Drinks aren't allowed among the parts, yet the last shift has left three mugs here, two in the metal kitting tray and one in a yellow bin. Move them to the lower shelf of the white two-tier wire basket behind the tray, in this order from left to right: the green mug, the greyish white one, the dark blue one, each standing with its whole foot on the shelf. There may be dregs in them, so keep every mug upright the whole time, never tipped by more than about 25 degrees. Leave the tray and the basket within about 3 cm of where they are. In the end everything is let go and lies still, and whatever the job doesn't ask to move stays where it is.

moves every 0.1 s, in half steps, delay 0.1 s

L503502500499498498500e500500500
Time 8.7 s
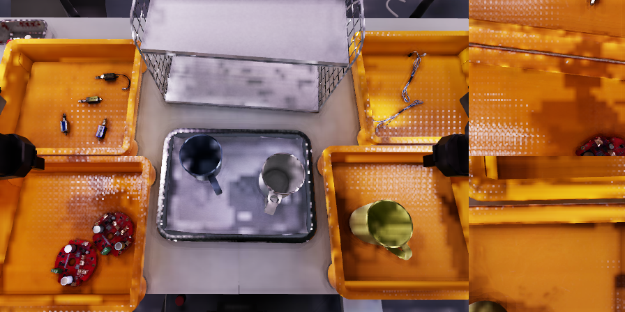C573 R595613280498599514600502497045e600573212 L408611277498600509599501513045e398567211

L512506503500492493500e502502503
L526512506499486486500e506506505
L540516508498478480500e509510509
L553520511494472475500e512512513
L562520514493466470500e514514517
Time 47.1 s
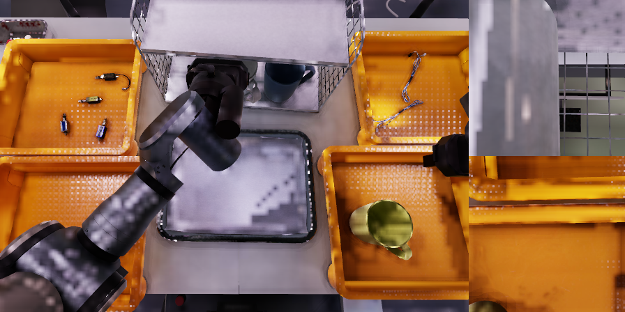C573 R595613280498599514600502497045e600573212 L493623342508550586400503508011e448585236

L499504506
L498504504
L498504501
L497504500
L497504500
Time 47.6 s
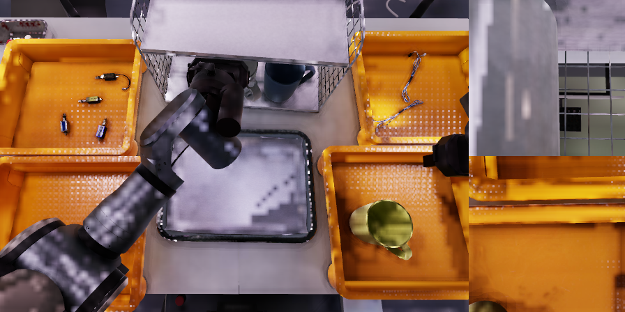C573 R595613280498599514600502497045e600573212 L494623343508549587400503508011e449585237

L498504501
L498504501
hold
L499504498
L499504498
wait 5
L499502498498498501527
L499502498498498501527
L500500500500500500520
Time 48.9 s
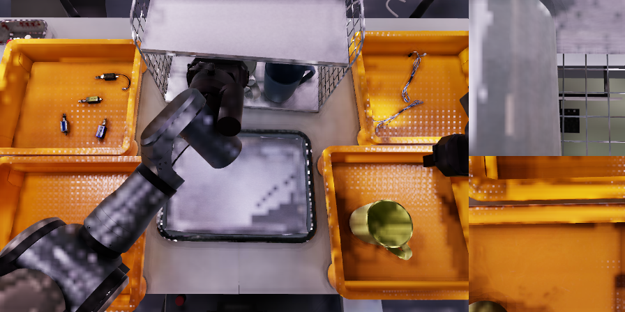C573 R595613280498599514600502497045e600573212 L493624343507550586400502507033e449585237

hold
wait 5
L503498500
L506496501
L508492497
L508488494
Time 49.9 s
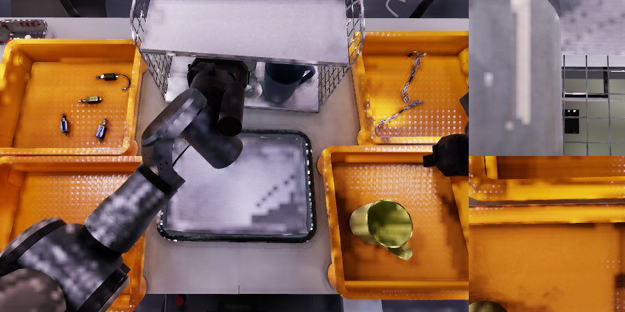C573 R595613280498599514600502497045e600573212 L494623343507550586400503507036e449585237

L507486485
L501488477
L500488476
L497490475
L499488474
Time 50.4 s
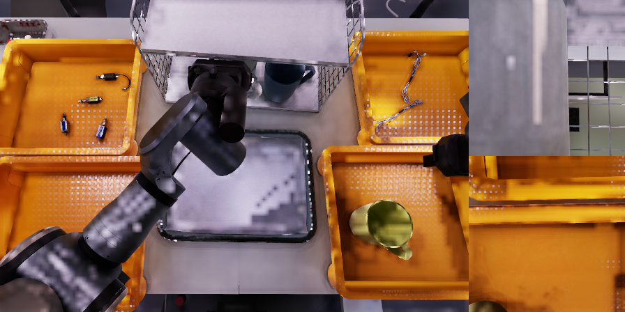C573 R595613280498599514600502497045e600573212 L494619339508550586400503507036e448586234

L499488474
L499490481
L498492480
L496488478
L497486475e483502490
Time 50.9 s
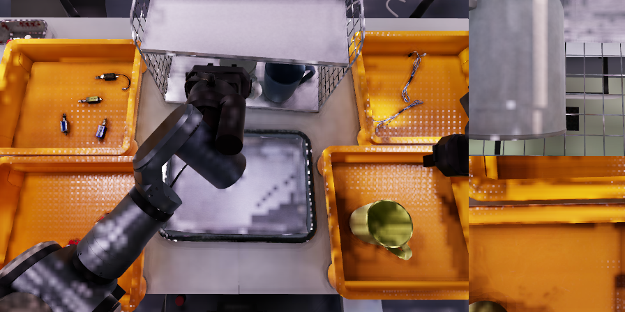C573 R595613280498599514600502497045e600573212 L494616333508550586400503507036e447587229

L498492484e483500497
L500492483
L499488478
L498488477
L498488477
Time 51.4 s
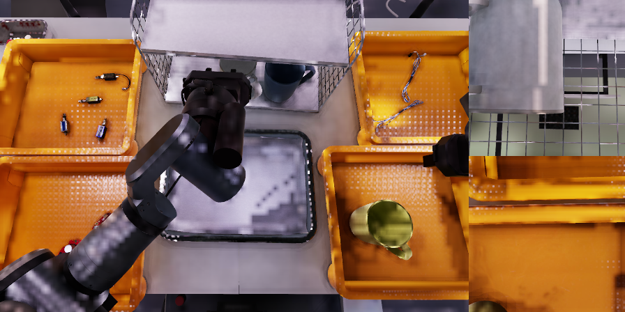C573 R595613280498599514600502497045e600573212 L494613328508550586400503507036e444587227

L498486477
L499490481
L498490480
L498486477
L498490484e486500498
